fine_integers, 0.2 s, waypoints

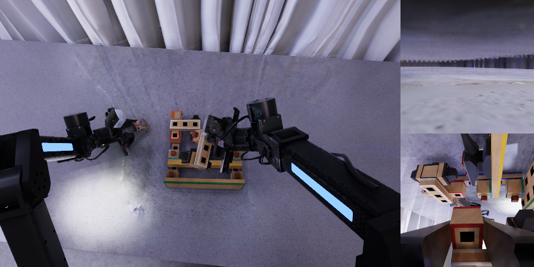R 396 -11 132, 23 76 -61, -97 22 -9, 31. L 493 220 21, 49 -80 -36, 85 53 -1, 36. Camera 150 -6 709, 42 3 -91, 2 -100 -2
39558,-1057,13210,-14805,17715,6218,3118,49312,21968,2079,9705,17486,-6750,3607

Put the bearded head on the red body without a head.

39547,-962,13335,-14782,17724,6215,1719,49266,21966,3175,9690,17567,-6791,2180
